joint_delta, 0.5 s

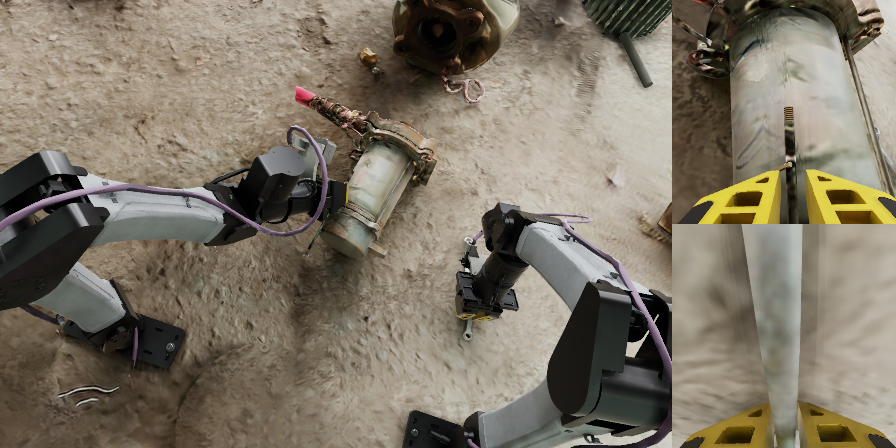R joints 8 106 62 -65 1 -2, 229 -280 13, -33 -6 -94, 18 -98 0, 11. L joints -37 94 42 26 5 -36, 349 30 112, 66 -60 -45, -32 -77 56, 12. Camera 0 -13 747, 40 4 -91, 30 -95 9

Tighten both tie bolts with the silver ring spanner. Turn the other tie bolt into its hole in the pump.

R506465534428497507489 L514509498539552461489
